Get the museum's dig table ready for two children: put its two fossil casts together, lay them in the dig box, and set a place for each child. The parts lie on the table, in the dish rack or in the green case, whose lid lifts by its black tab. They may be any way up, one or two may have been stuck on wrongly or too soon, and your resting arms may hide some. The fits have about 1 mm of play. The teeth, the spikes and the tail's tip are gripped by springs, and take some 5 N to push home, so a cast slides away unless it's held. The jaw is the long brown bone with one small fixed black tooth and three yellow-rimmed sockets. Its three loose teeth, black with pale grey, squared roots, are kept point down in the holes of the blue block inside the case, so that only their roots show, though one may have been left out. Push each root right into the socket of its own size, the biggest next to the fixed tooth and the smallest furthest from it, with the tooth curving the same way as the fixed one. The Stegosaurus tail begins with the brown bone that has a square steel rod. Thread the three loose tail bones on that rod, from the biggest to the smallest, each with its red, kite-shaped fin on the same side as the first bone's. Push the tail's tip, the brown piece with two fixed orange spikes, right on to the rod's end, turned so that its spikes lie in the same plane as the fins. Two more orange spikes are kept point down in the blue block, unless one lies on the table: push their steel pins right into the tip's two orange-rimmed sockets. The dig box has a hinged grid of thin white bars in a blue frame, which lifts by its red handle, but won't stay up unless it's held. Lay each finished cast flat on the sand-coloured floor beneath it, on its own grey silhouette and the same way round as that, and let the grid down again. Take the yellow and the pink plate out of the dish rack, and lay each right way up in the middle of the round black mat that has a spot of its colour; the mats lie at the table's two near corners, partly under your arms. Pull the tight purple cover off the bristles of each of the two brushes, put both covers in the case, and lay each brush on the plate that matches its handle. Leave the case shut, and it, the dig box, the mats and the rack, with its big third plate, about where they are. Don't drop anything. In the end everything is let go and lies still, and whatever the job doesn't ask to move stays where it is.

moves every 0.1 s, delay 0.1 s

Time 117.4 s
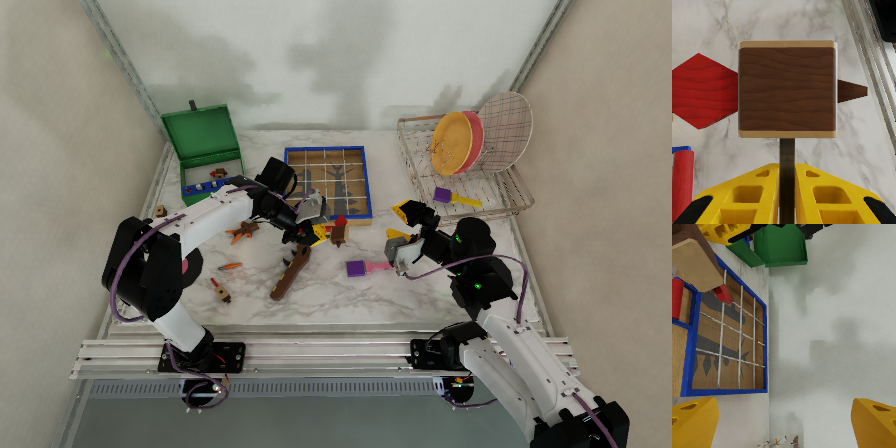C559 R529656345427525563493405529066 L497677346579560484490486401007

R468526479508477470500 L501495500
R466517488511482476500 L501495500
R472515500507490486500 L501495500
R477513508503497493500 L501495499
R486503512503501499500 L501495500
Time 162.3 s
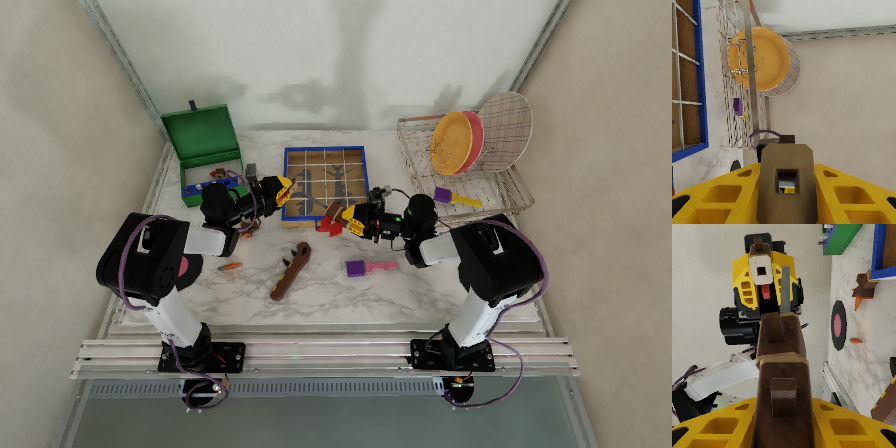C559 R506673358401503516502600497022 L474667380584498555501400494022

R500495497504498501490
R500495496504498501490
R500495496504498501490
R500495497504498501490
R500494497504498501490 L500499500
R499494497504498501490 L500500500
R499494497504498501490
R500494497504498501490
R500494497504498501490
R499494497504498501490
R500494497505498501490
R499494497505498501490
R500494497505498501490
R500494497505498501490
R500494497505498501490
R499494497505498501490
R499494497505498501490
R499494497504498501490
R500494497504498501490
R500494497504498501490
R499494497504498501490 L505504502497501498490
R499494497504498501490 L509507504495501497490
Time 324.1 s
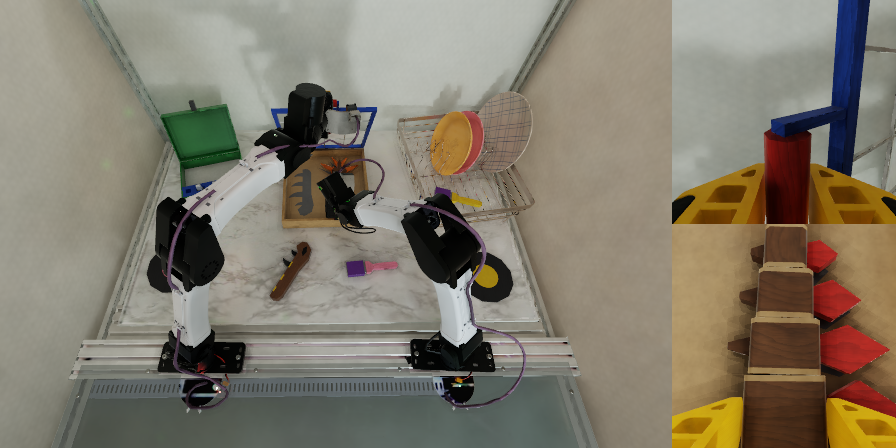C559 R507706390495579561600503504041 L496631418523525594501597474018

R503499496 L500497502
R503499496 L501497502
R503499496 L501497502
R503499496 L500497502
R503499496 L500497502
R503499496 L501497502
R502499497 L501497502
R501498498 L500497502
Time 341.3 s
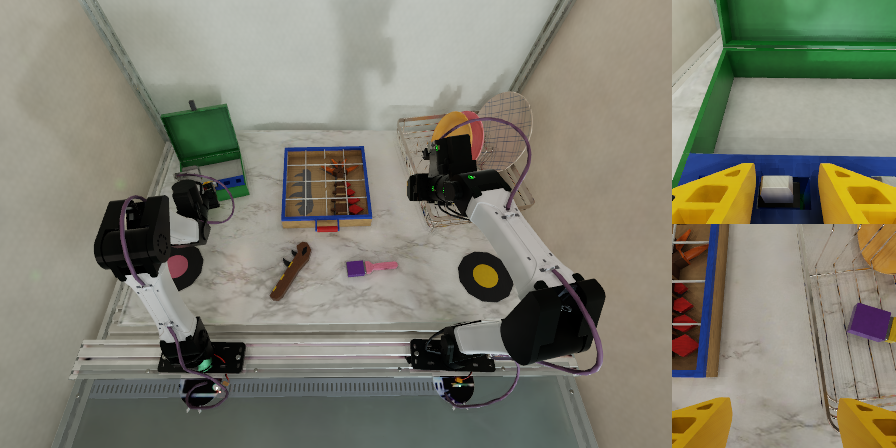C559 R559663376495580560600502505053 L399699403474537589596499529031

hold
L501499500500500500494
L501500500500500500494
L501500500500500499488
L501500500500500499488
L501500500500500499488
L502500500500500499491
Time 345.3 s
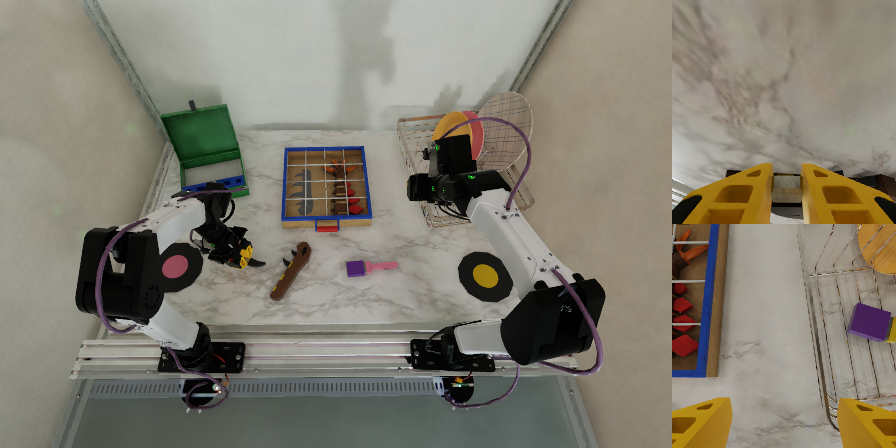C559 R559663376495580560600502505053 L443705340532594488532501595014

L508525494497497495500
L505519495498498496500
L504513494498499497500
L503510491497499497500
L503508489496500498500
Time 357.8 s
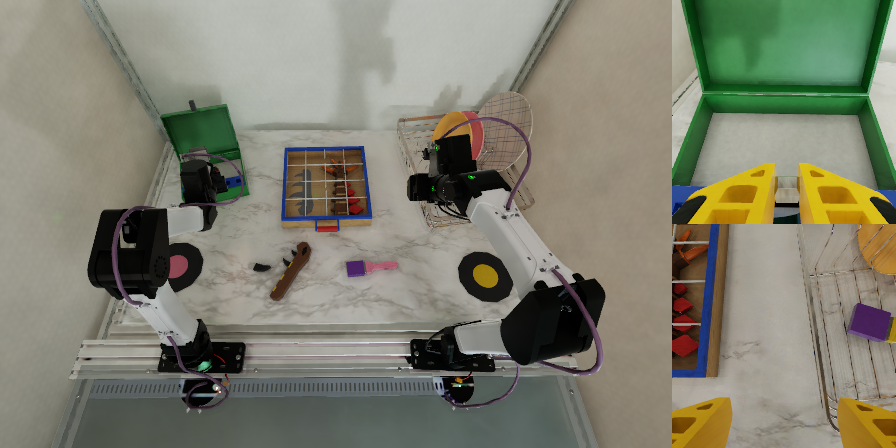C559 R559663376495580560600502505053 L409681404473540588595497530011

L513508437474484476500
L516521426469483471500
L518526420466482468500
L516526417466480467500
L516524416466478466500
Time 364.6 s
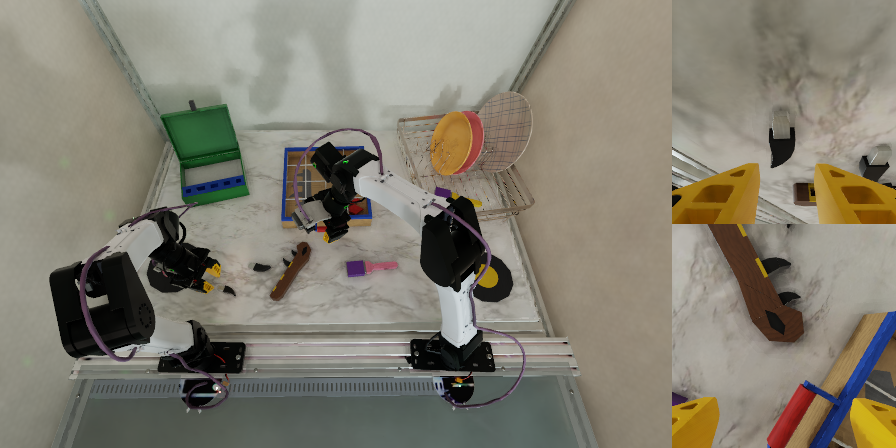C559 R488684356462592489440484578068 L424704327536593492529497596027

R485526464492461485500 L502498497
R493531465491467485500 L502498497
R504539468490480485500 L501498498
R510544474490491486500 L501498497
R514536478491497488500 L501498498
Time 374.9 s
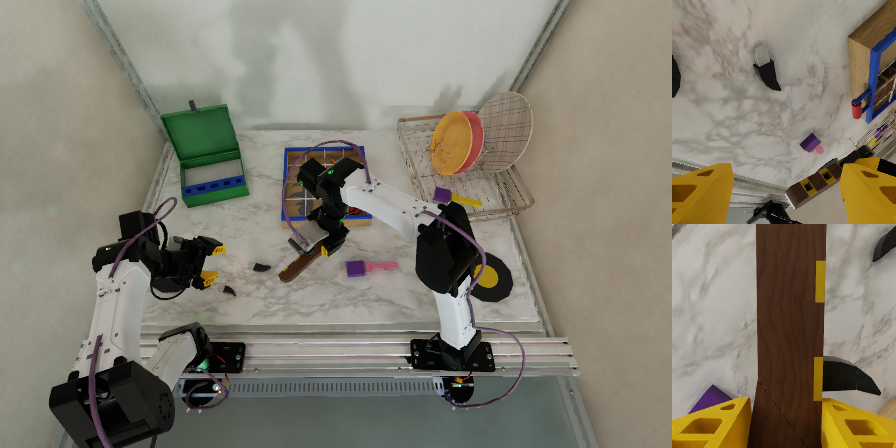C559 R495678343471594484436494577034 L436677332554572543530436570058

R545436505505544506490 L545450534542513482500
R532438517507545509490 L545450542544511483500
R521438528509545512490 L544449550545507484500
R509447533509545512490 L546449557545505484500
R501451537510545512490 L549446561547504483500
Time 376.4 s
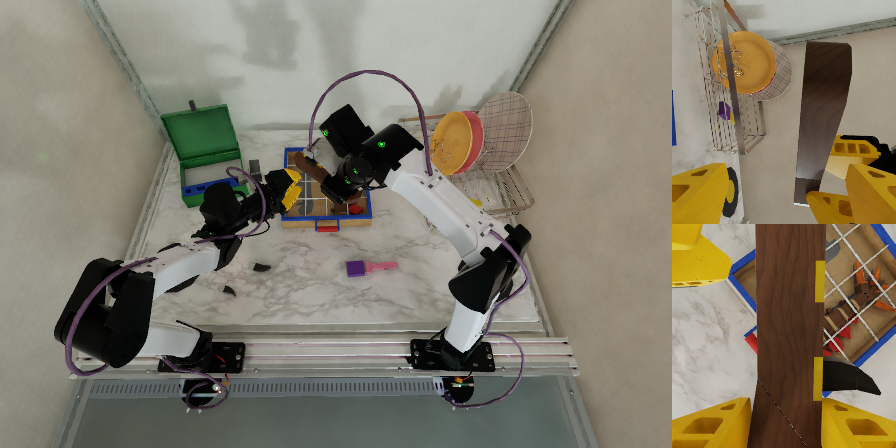C559 R502648366473588540560483578034 L481650371579497561508401486059

R498487511508504502490 L501474502513499494500
R497487511507504502490 L502478501513499496500
R494488508506503504490 L501482501511500497500
R492488506504502505490 L500485501510501498500
R491488506505501505490 L501485501510501498500
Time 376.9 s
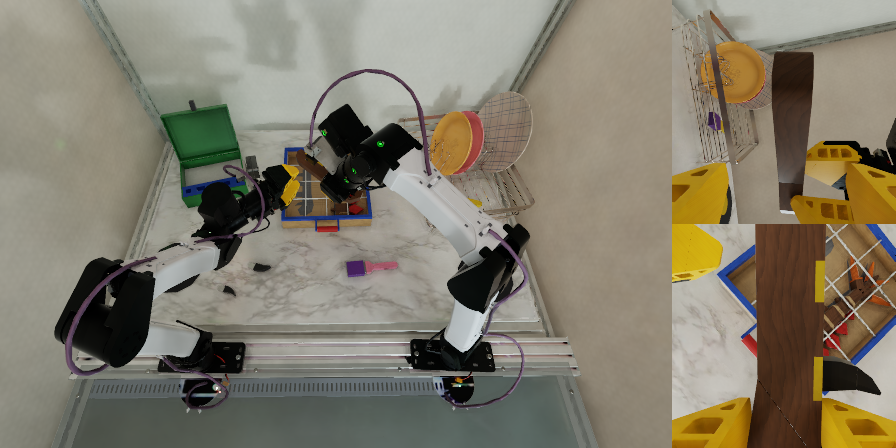C559 R502648366474588541563483576034 L480648371578494563506402483059

R492488507505501505490 L501485501510501498500
R492488507505501505490 L502485501510501498500
R492488507505500504490 L502485501510501498500
R492488507506500504490 L502485501510501498500
R492488507506500504490 L502485501510501498500
R492488508506500504490 L502485501510501498500
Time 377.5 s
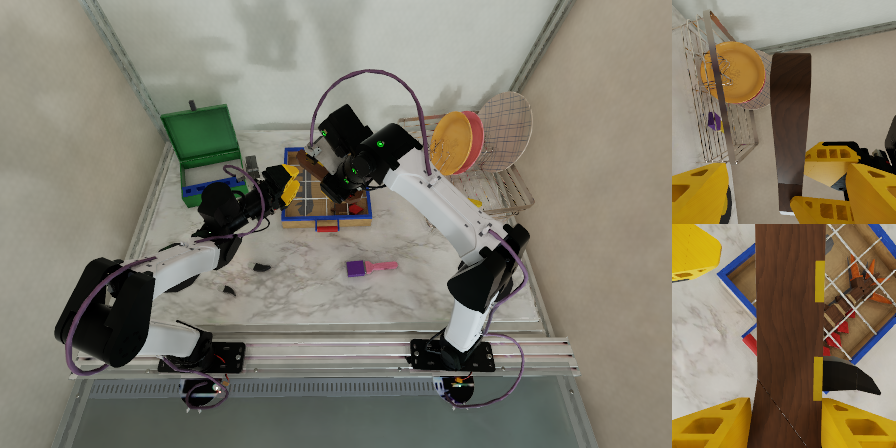C559 R502648366474588540563484576034 L480648372578494563506402483059

R492487508506500504490 L501485500510501498500
R492487508506500504490 L500483498510501498500
R492487508506500504490 L500483497510501498500
R492487508506500504490 L500484497509501498500
R492488508506500504490 L500485497509501498500
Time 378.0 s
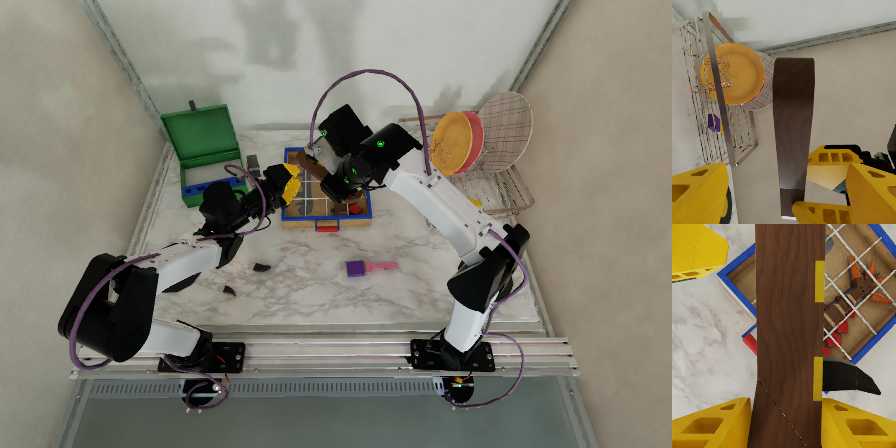C559 R502648366474588541563484576034 L481648372578493563506402482059

R492488507505500504490 L500485497509501499500
R493490507505500504490 L500486497508501499500
R493491507505501504490 L500487497508501499500
R494492507504501503490 L500487497508501499500
R494492507504501503490 L500487497508501499500
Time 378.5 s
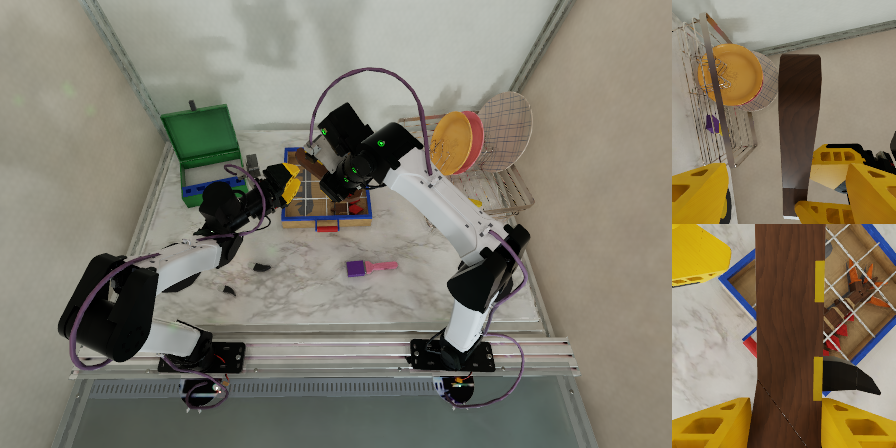C559 R501647366473587541563484576034 L481647372577492563505402481059

R494492507505500503490 L500487497508501499500
R495493506504500503490 L500487497508501499500
R495494506504501503490 L500488497507501499500
R495494506504500503490 L500491498505500499500
R495494506504501503490 L500494499503500499500
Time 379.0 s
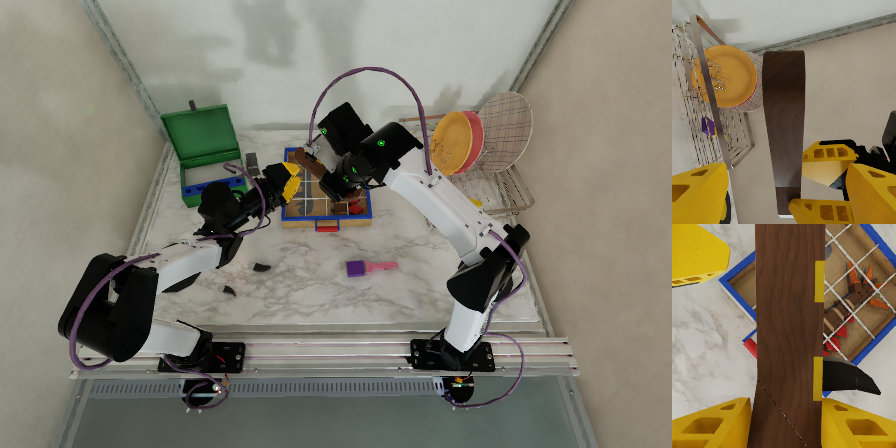C559 R501647366473587541563483576034 L481645372578489562505403477059

R495494506504500503490 L500496500
R495494506504500503490 L500497500
R495494506504500503490 L500498500
R495494506504500503490
R495494506504500503490
R495494506504500503490
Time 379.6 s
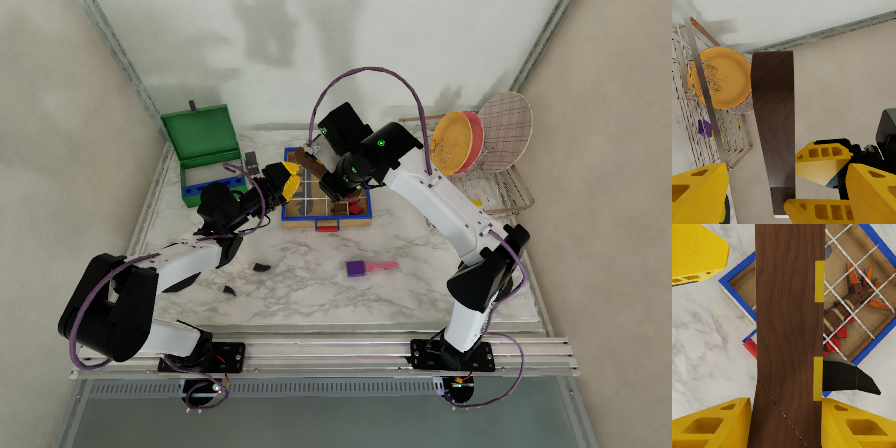C559 R501646366473587542563483576034 L481644372578488561504403475059

R496495505503500502490
R498496503
R499497502
R499497502
R499498502
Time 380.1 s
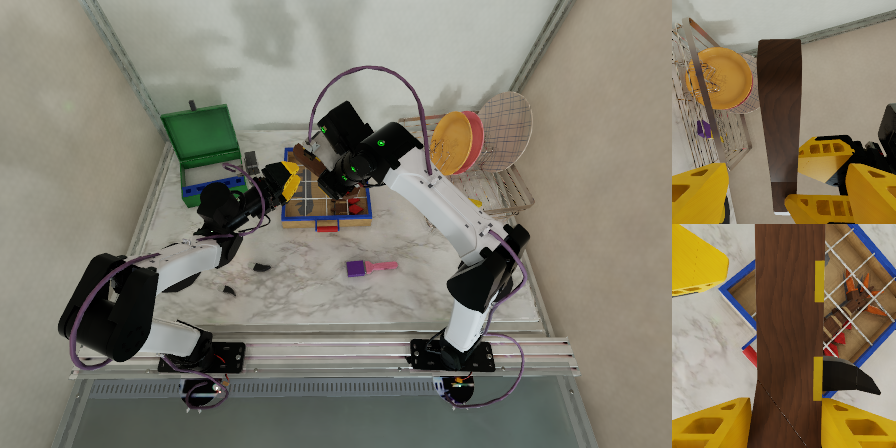C559 R500646367471585543564483575034 L481644372578487561504403474059

R499497502
R499498502
R499497502
R499497502
R499498502
R499498502
R499498502
R500499501 L509501502498500499500
R500500500500500500490 L518501505497501498500
L521501508496500498500
L520501510496499497500
L515504511495498499500
L513508513494497501500
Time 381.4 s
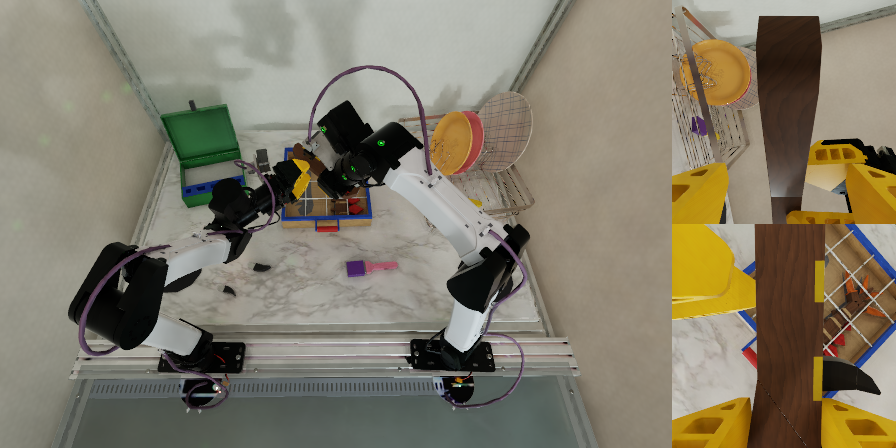C559 R500645368471585544564483575034 L487644374579488560503403476059

L512507512495497501500
L512507511496497502500
L508510508495498502500
L505511506493498501500
L502511504494498502500
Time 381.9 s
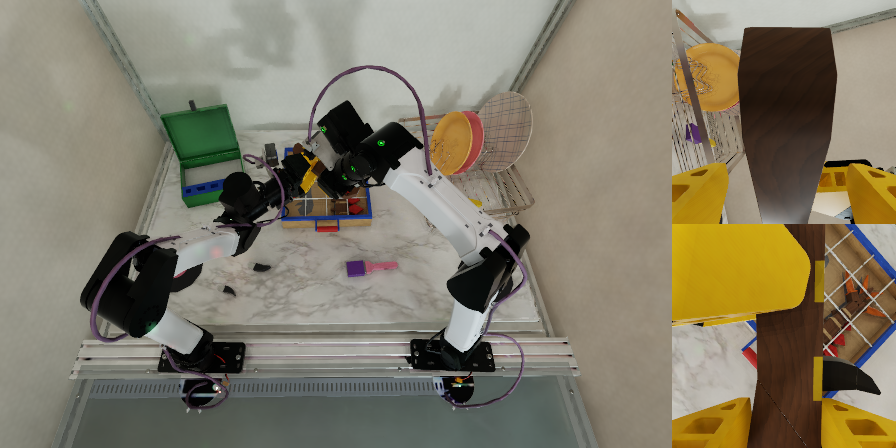C559 R500645368471585544564483575034 L491643377579487560502403475059

L502510503495498502500
L499505503498498501500
L496499504500497500500
L496499504
L497500504
L498499503
L498499503
L498500503
L497500503
L497500503
L497500503
L498500503
L498500503
L498500502
L498500502
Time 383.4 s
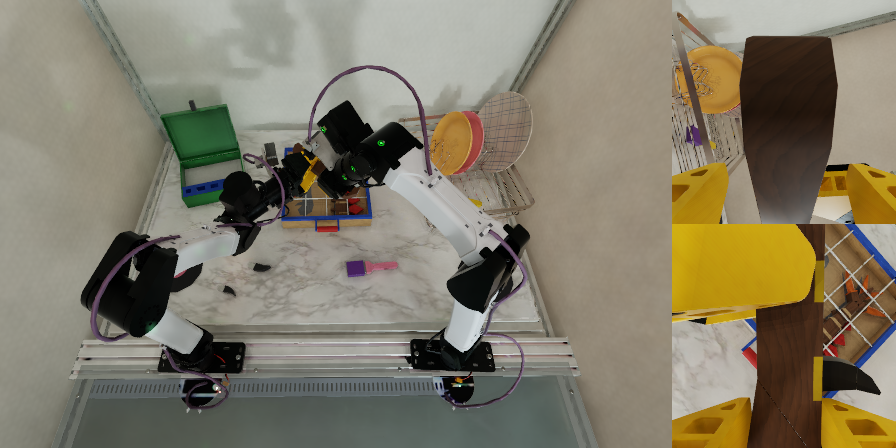C559 R500645368471585544564483575034 L491643378578487561503403475059

L498500502
L497499505501497500500
L496498507501497500500
L497498507500497499500
L498499505499498499500
L498501504
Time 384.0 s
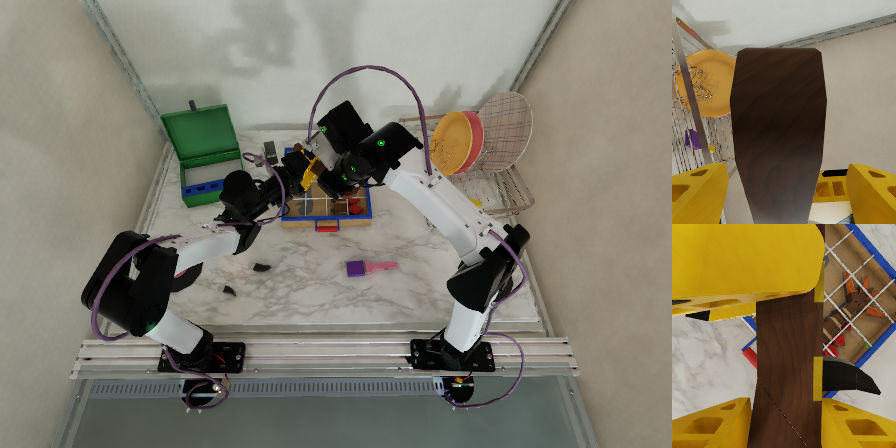C559 R500645368471585544564483575034 L491642379577486562503403475059

L498501503500498500500
L499501502500499500500
L500502500500500501500
hold
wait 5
L500500500500500500466
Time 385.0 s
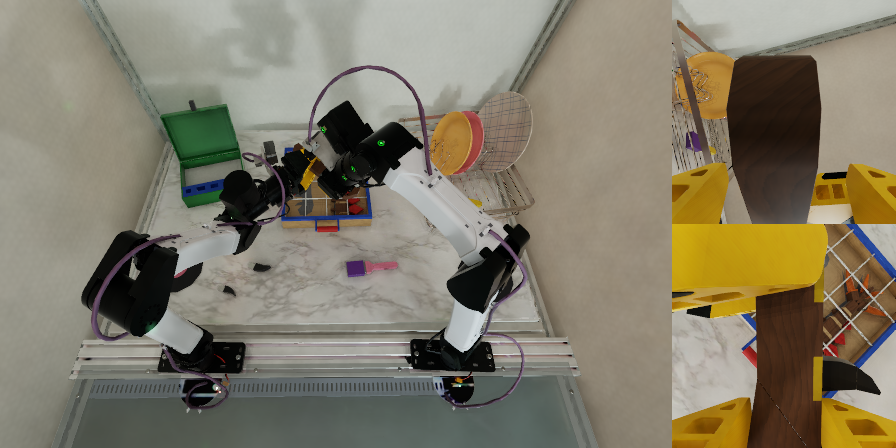C559 R500646367471585543564483575034 L491642379577486562503403474059

L500499500500500500466
L500499500500500500460
L500499500500500500473
L500497499501500499480
L500497499501500499480
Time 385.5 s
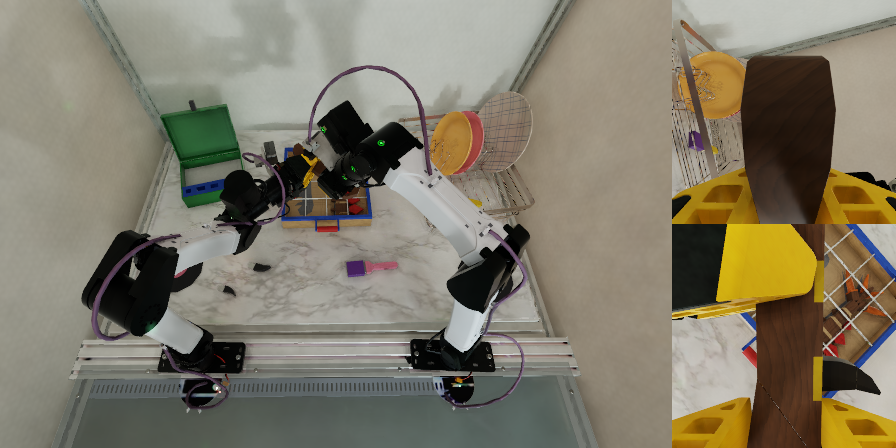C559 R500646367471585543564483575034 L491643379577487563504403475021

L500497499501500499480
L500497499
L500497499
L500497499
L499497499
L499497499
L499497500
L499497499
L499497499
L500497499
L500497499
L500497499
L499497499
L499497499
R500500500500500500516 L499497500
R500500500500500500516 L499497500
R500500500500500500514 L499497499
L499497499
L499497499
L499497499
R511481486500498499500 L500495497502501499490
R522462473500496498500 L501492494502502500490
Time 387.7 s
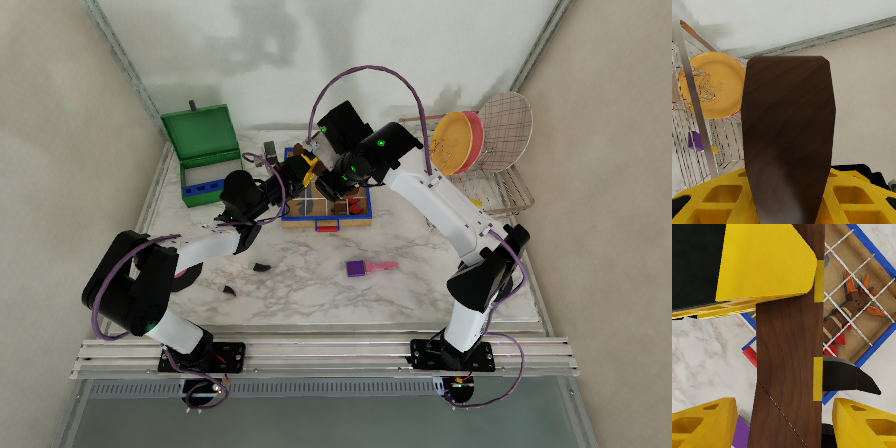C559 R500645367471585543564483575048 L491643379577487563503403475021

R526463469501489498500 L501493494502502500490
R527472469501481498500 L501494495
R521486472504471499500 L500501492501503501490
R513496477506464499500 L499508488500504502490
R508503481508459499493 L501521472502515505490
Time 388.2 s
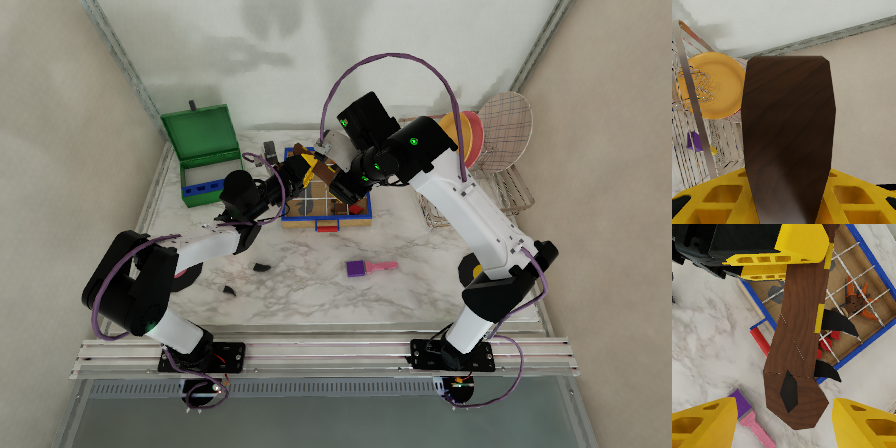C559 R507636358466585540549480585048 L491643379577486562503403475021

R502500483510455501493 L503533456505525508490
R504500478509453502493 L503532447508531508490
R507501472507452501500 L504526443511533507490
R507502471506452502500 L506521448511531506490
R507505470505452501500 L505520453510528506490
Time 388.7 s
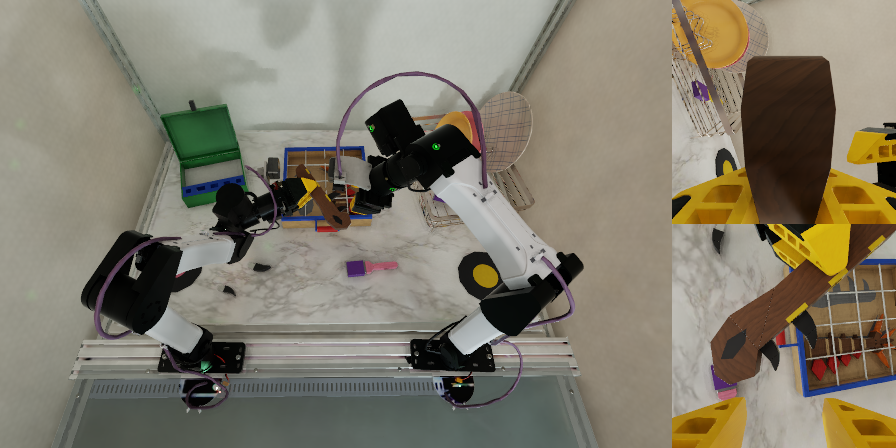C559 R511640352453585524501473596039 L491652366591489539502405468021

R497514475505457501500 L503517463507521505490
R486521480505462502500 L501515472504516504490
R484527488502476501500 L499514482500510503490
R485527497501489500500 L499514489497507503490
R484521501500495501500 L498514493496504503490
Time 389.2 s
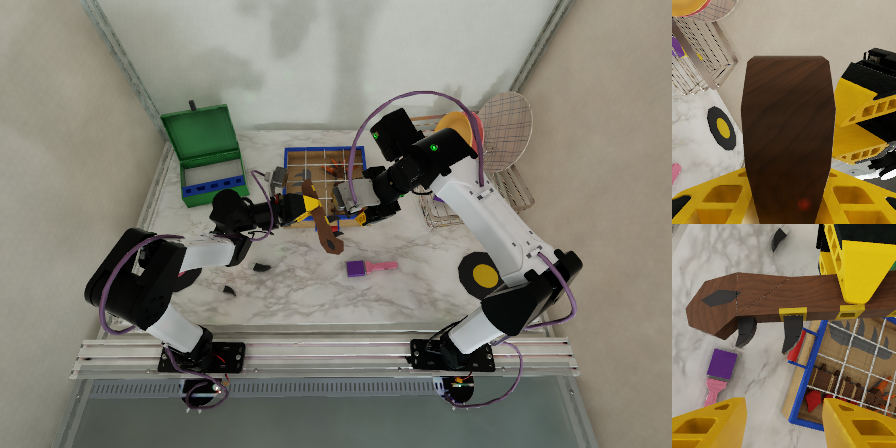C559 R510647347448585508461469587039 L493653355598488517497409458021

R485516502500497502500 L498515495496502503490
R490510503501497502500 L498507500498501502490
R493508502501497501500 L499500504501499501490
R495507501 L499500504
R496506500499498501500 L499500503
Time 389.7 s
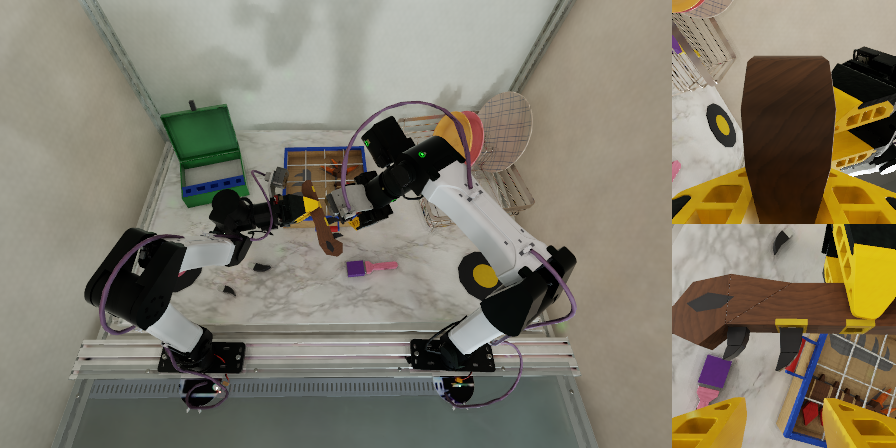C559 R507649347447585508459467585039 L493653355598489516497410457021

R495501502500499501500 L499501502
R494496503501500502500 L499501502
R494496503 L499501502
R494496503 L499501502
R494497503 L499501502
R494497503 L499501502
R495498503 L499501502
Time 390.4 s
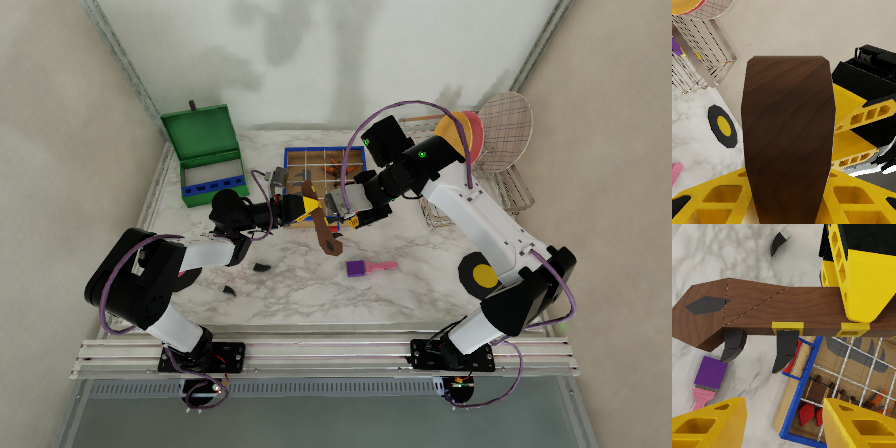C559 R507649347447584509459465585038 L492653355598488517497410456021

R496499503
R496499502 L501502500
R496499502 L501503499
R496499502 L501503499497501501490
R497499502 L501503499497501501490
R497499502 L501503499
R497499502 L501503499497501501490
R497499501 L501503499497501501490
R497499501 L501503499
R498500501
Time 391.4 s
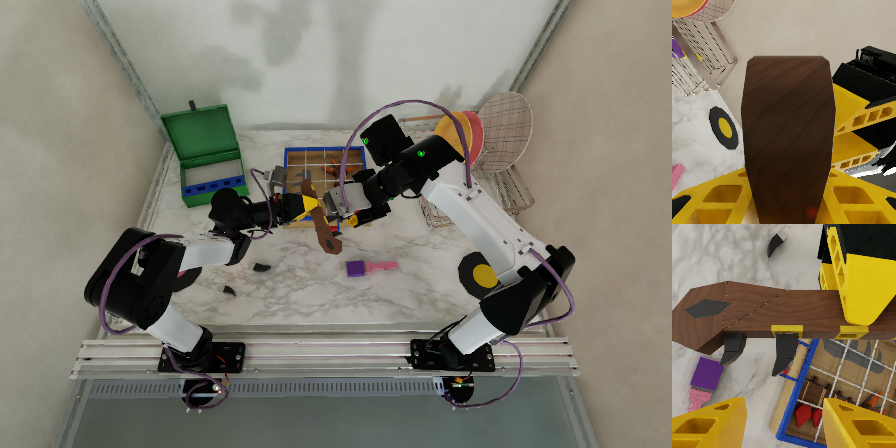C559 R506648348446584509459465584038 L492653356598489517497410456021

R498500501
R498500501
R498500501
R498500501
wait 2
R493510497495500503500
R488521493492499505500
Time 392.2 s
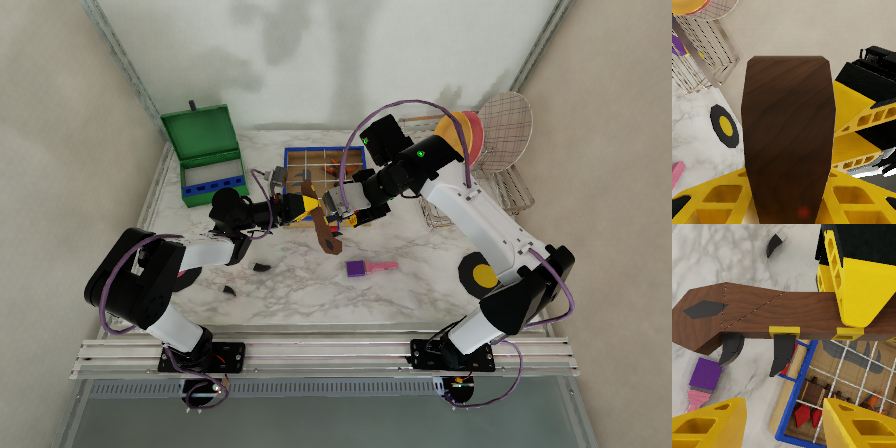C559 R506648348446584509460464584038 L492653356598490517498410457021

R486526492491498505500
R486526492492498504500
R487520498496500503500
R490519501499501501500
R491519501
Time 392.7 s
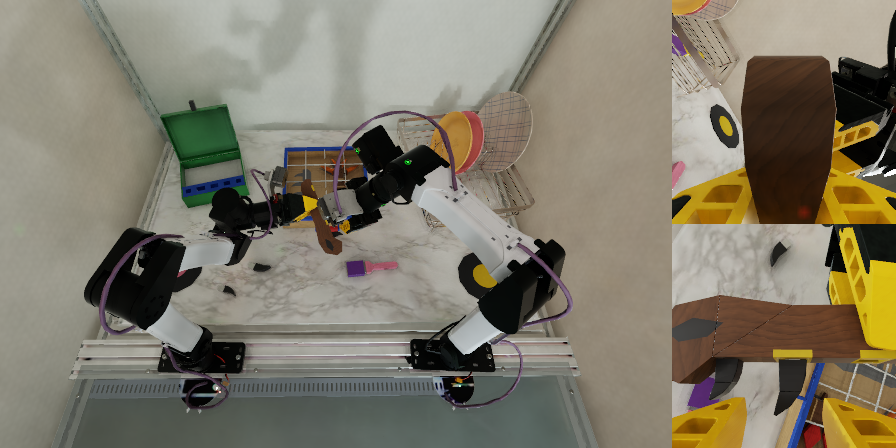C559 R502655348443582505461467586038 L492653356598490517498410457021

R492520501
R495517501499500498500
R499513500500499498500
R502511499
R503510498
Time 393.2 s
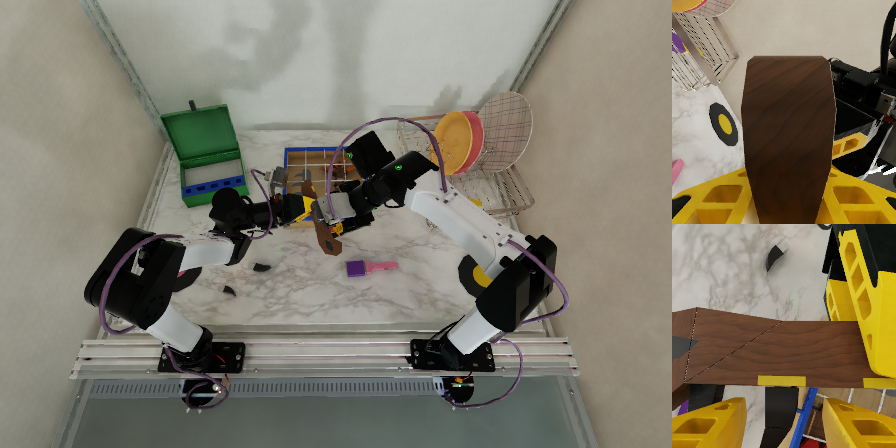C559 R499658349442581506461466585038 L492653356598490517498409458021

R502504499500500499500
R500498500500501500500
hold
hold
hold
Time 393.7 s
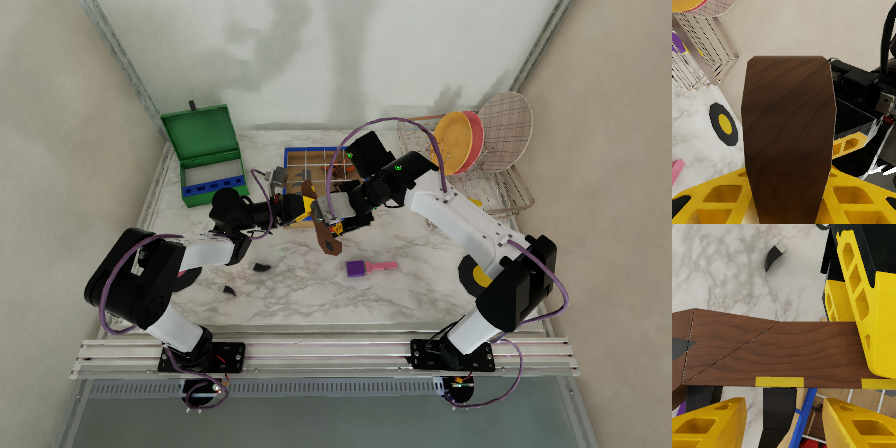C559 R499658349442581506461466586038 L492653356598490517498409458021

hold
R500499500500500500481
R500501500500500500481
R501501500500500500472
R501501500500500500481
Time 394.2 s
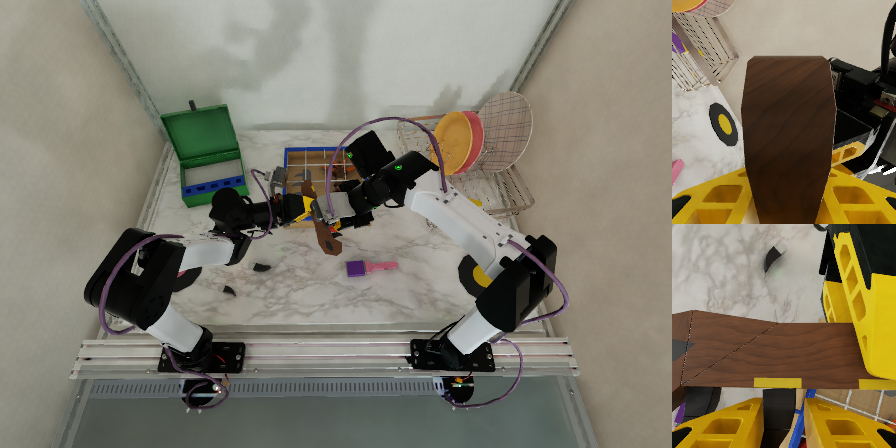C559 R498658349442581506461466586016 L492653356598490517498409458021

R500501500500500500488
R500501500500500500488
R500501500500500500488
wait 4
R501501500499502503490
R501501499499505506490 L500499500
R507502504500507503490 L499502498499501501490
R514502507502508500490 L499504495499503501490
R519502511503509497490 L498506492499504502490
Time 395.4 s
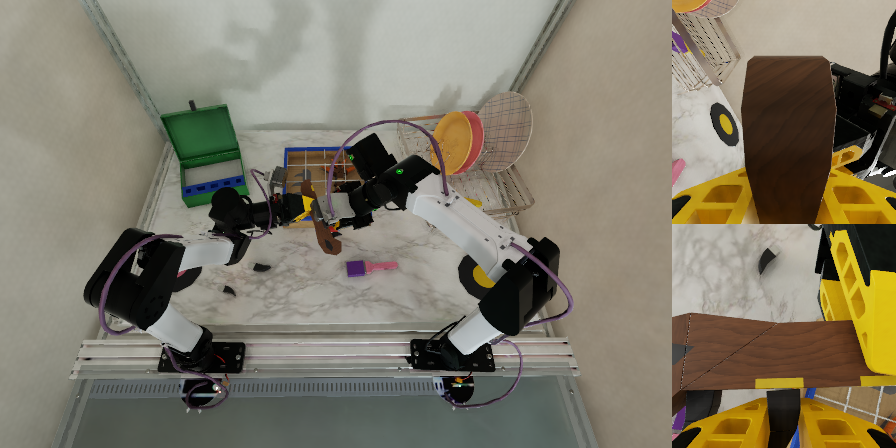C559 R498659349440580508465465587013 L492654356598490517498409459021

R523503514504510494490 L498508490498506502490
R523503514504509494490 L498509489498506502490
R527502515504508494490 L498508489498506502490
R529501514503507495490 L499507489498505502490
R529500513503506495490 L500507489498505502490
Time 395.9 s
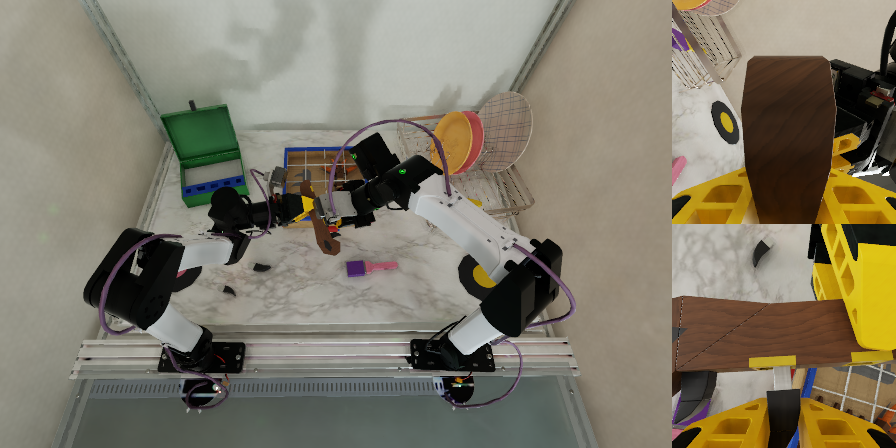C559 R500658351441580511468465588013 L491654356598491517499409459021

R528500511503506495490 L500507489499506501490
R524498505501502498490 L499504491500504501490
R517494495499496501490 L498501494501501500490
R514491489497493504490 L497498497502499499490
R511489485495490507490 L496497499502498498490
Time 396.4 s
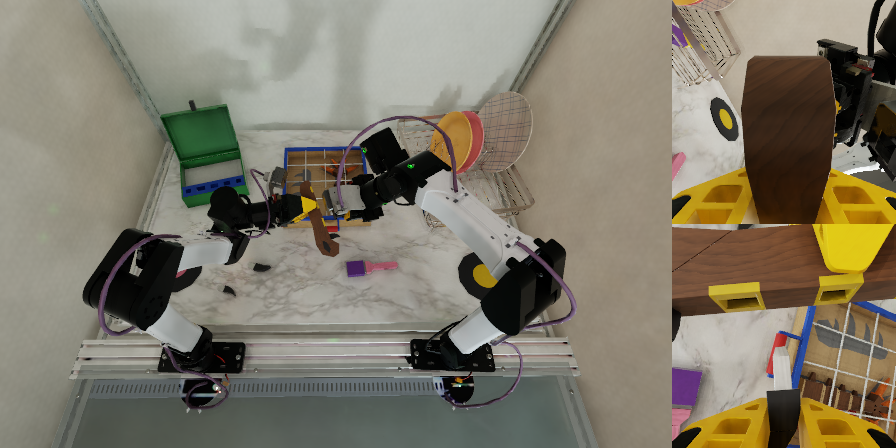C559 R506659356444581516472463589013 L491654355598491515498409459021

R508489485496491506490 L497499498
R506489486497493505490 L498501498
R505490487498495503490 L498502499
R505490489498496503490 L498503499
R506491490498497502490 L498503499
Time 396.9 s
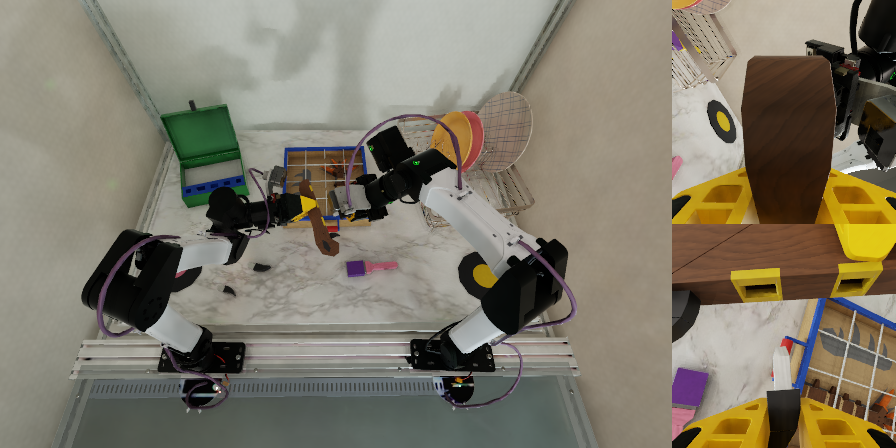C559 R507658354440579510468464588013 L491652355598490515497409458021

R506491490498498502490 L498503499
R506491491498498502490 L498504499
R506491491499498502490 L498504499
R506490491499498502490 L498504499
R506491491498498502490 L498504499
R506490491499498502490 L498504499
R506490491499498502490 L498504499
R506491491499498502490 L498505499
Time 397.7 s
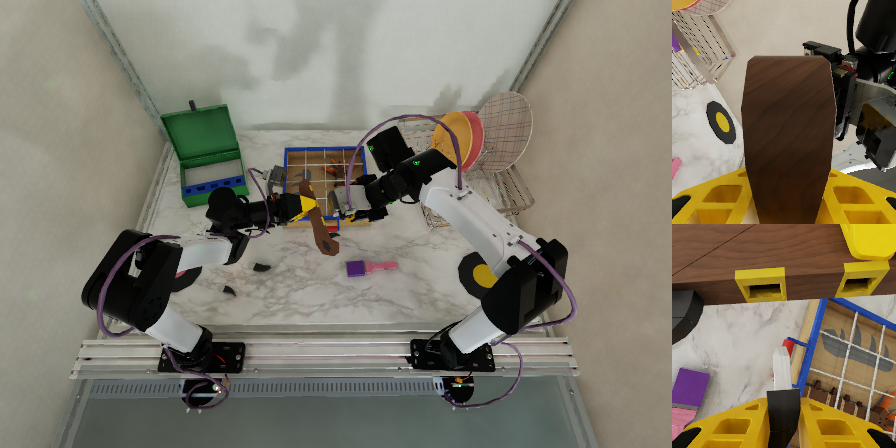C559 R507658354440579510467465588013 L491652355598489515497410457021

R506491491499498502490 L498505499
R503487520507489512490 L503526499504492509490
R500484549515481522490 L508546500508485519490
R499488573521475528490 L509555505512480525490
R495496580524472530490 L511558509514478528490
R480496548522472526490 L506560514512479527490
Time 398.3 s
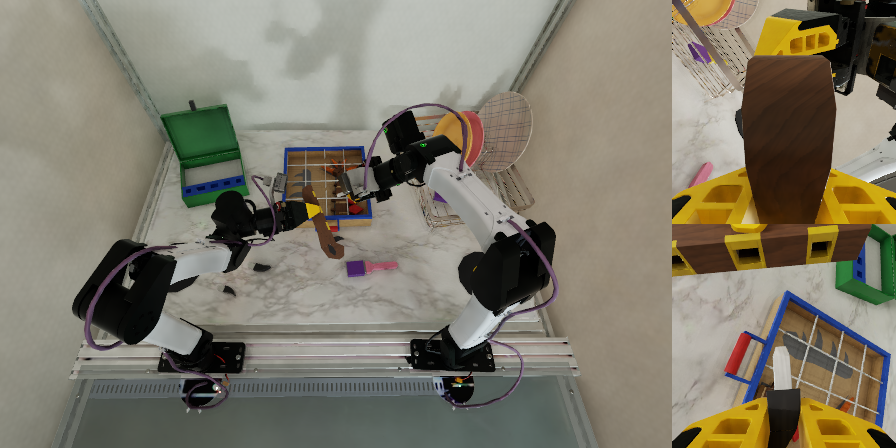C559 R508658371428568510465451580013 L493658355596498526512415448021

R467490518519475522490 L503561515509480526490
R469482492513484515490 L499549512507485521490
R474479482508491509490 L499540508505489516490
R484485483504496506490 L498534504500493511490
R493488484501498504490 L499530500497496508490
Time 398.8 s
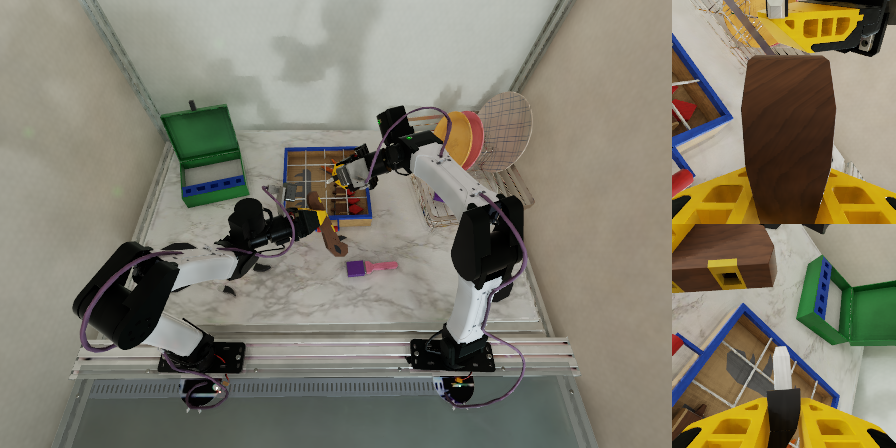C559 R500660379416554505461433563013 L495669360588513546540428443021

R499486489502498504490 L499514503498498504490
R500486491503498503490 L498499507501498501490
R503493493501499502490 L499499505
R505499494499499501490 L500499504
R505499494 L501499503
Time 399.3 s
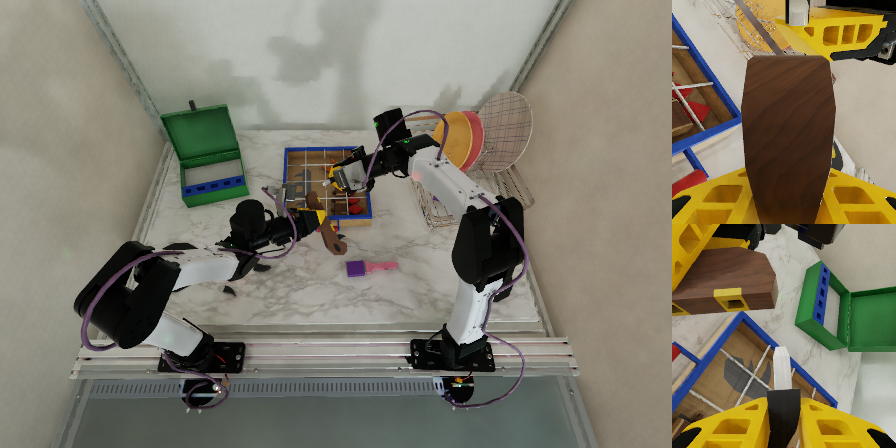C559 R499659379415553505461432562013 L494670361586514549543429444021

R504499494 L501499503
R504498494 L501499503
R504498494 L501500503
R504498494 L501501502
R504498494 L500503501
R504498494 L500503501
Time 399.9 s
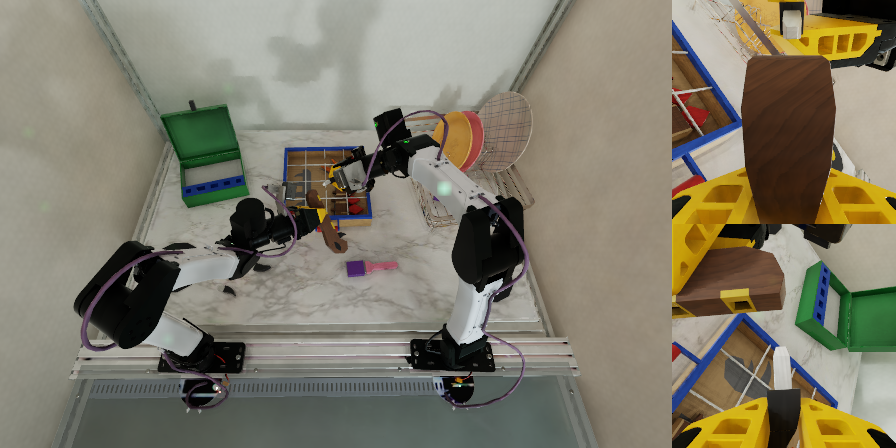C559 R499659379415553505461432562013 L495669361586513549543429444021

R504498494 L500503501
R503497494 L500503501
R502495494 L500503501
R501494495 L500503501
R501494495 L500503501
